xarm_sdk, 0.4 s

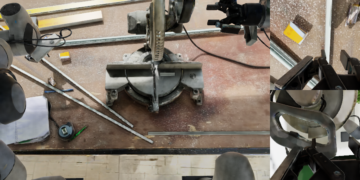R 584 -276 410, 8 99 -8, -99 9 5, 65. L 611 411 86, 1 1 -100, -78 63 0, 34. Camera 29 -13 1097, 38 0 -93, -2 -100 0
right.set_servo_cartesian([584.3, -275.7, 409.8, 148.6, 84.5, -126.3])
right.set_gripper_position(625)
left.set_servo_cartesian([611.5, 411.3, 86.1, -179.9, 0.7, -128.8])
left.set_gripper_position(327)

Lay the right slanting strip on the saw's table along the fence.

right.set_servo_cartesian([586.8, -262.8, 420.8, 104.5, 89.9, -166.2])
right.set_gripper_position(620)
left.set_servo_cartesian([619.9, 416.4, 71.0, -180.4, 1.9, -128.4])
left.set_gripper_position(325)
